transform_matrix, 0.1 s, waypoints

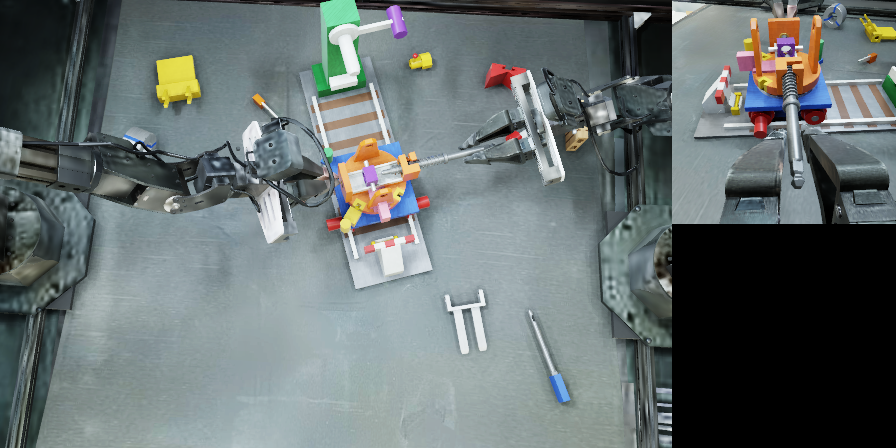R 142 -164 99, -28 92 -27, 96 29 1, 10. L 86 24 114, 25 -85 -47, 96 29 -2, 0. Camera -184 7 948, 25 1 -97, 5 -100 1
right matrix: -0.084 0.958 -0.275 0.142 0.257 0.288 0.922 -0.164 0.963 0.007 -0.271 0.099; gripper: 0.010
left matrix: -0.150 0.957 0.249 0.086 0.442 0.290 -0.849 0.024 -0.884 -0.017 -0.466 0.114; gripper: 0.000

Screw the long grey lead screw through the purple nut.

right matrix: -0.081 0.956 -0.281 0.142 0.244 0.292 0.925 -0.160 0.966 0.006 -0.257 0.099; gripper: 0.000
left matrix: -0.148 0.958 0.247 0.086 0.442 0.287 -0.850 0.024 -0.885 -0.016 -0.465 0.114
